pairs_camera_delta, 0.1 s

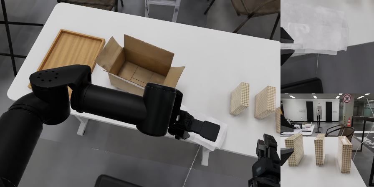R 403 155 641, 31 -71 63, -6 65 76, 29. L 172 143 739, 40 40 82, -40 88 -24, 12. Camera 789, 0 -41 -91

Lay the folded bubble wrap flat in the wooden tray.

R: position x=+0 y=+0 z=+0 rotation rx=-0.1 ry=+0.0 rz=+0.1 grip=+1 | L: position x=+0 y=-2 z=-2 rotation rx=+0.0 ry=+0.1 rz=-0.1 grip=-12
